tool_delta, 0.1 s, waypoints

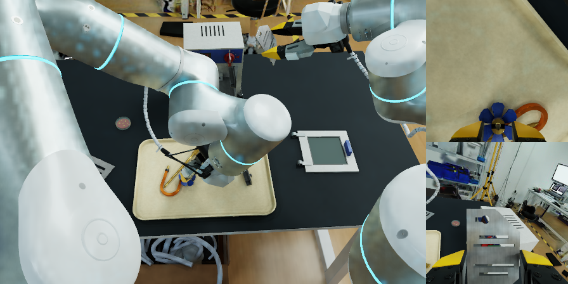R 145 543 743, -81 43 40, 30 -28 91, 61. L -57 823 533, -36 92 17, -72 -16 -67, 31. Camera 857, 1 79 62, 100 -1 0

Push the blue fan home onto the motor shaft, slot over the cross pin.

R500500500501500501459 L500500500501501501469
